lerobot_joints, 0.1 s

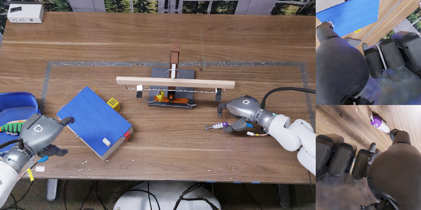R joints -55 -61 -20 -104 -25 16 20, 487 -190 56, -4 20 -98, -98 -18 0, 39, tips -75 -137 227, -73 -185 229, -35 -148 128, -15 -150 123, 1 -156 118. L joints 101 42 -47 -130 33 -31 -26, 381 327 221, 25 -5 -97, 95 -16 26, 78, tips -67 126 221, -69 218 221, -27 155 120, -5 155 118, 13 161 109. Camera 53 51 1195, 40 -1 -92, -1 -100 0
{"right_j1.pos": -54.6, "right_j2.pos": -60.9, "right_j3.pos": -20.1, "right_j4.pos": -104.3, "right_j5.pos": -25.3, "right_j6.pos": 16.3, "right_j7.pos": 20.1, "right_grip.pos": 41, "right_thumb_x.pos": -74.7, "right_thumb_y.pos": -136.9, "right_thumb_z.pos": 227.3, "right_index_x.pos": -72.8, "right_index_y.pos": -185.4, "right_index_z.pos": 228.8, "right_middle_x.pos": -34.7, "right_middle_y.pos": -147.9, "right_middle_z.pos": 128.2, "right_ring_x.pos": -14.9, "right_ring_y.pos": -150.1, "right_ring_z.pos": 122.9, "right_little_x.pos": 1.1, "right_little_y.pos": -156.3, "right_little_z.pos": 117.6, "left_j1.pos": 100.9, "left_j2.pos": 42.1, "left_j3.pos": -47.3, "left_j4.pos": -130.5, "left_j5.pos": 33.3, "left_j6.pos": -31.3, "left_j7.pos": -25.7, "left_grip.pos": 82, "left_thumb_x.pos": -67.5, "left_thumb_y.pos": 126.1, "left_thumb_z.pos": 221.4, "left_index_x.pos": -68.6, "left_index_y.pos": 218.4, "left_index_z.pos": 221.2, "left_middle_x.pos": -27.1, "left_middle_y.pos": 154.9, "left_middle_z.pos": 119.8, "left_ring_x.pos": -5.2, "left_ring_y.pos": 155.0, "left_ring_z.pos": 117.9, "left_little_x.pos": 13.0, "left_little_y.pos": 161.3, "left_little_z.pos": 109.2}

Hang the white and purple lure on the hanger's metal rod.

{"right_j1.pos": -53.4, "right_j2.pos": -60.3, "right_j3.pos": -21.1, "right_j4.pos": -103.4, "right_j5.pos": -26.2, "right_j6.pos": 16.4, "right_j7.pos": 20.6, "right_grip.pos": 43, "right_thumb_x.pos": -74.3, "right_thumb_y.pos": -137.8, "right_thumb_z.pos": 227.1, "right_index_x.pos": -72.8, "right_index_y.pos": -185.3, "right_index_z.pos": 228.8, "right_middle_x.pos": -34.7, "right_middle_y.pos": -147.9, "right_middle_z.pos": 128.2, "right_ring_x.pos": -14.9, "right_ring_y.pos": -150.1, "right_ring_z.pos": 122.9, "right_little_x.pos": 1.1, "right_little_y.pos": -156.3, "right_little_z.pos": 117.6, "left_j1.pos": 100.9, "left_j2.pos": 42.1, "left_j3.pos": -47.3, "left_j4.pos": -130.5, "left_j5.pos": 33.3, "left_j6.pos": -31.3, "left_j7.pos": -25.7, "left_grip.pos": 84, "left_thumb_x.pos": -67.5, "left_thumb_y.pos": 126.5, "left_thumb_z.pos": 221.5, "left_index_x.pos": -68.2, "left_index_y.pos": 217.6, "left_index_z.pos": 221.3, "left_middle_x.pos": -27.1, "left_middle_y.pos": 154.9, "left_middle_z.pos": 119.8, "left_ring_x.pos": -5.2, "left_ring_y.pos": 155.1, "left_ring_z.pos": 117.8, "left_little_x.pos": 13.0, "left_little_y.pos": 161.3, "left_little_z.pos": 109.2}
